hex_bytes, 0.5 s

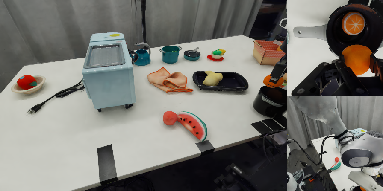R 479 315 445, 1 100 0, -81 0 -58, 43. Camera 442, -3 63 77, 100 4 0

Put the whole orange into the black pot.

8718108697F980783AF76
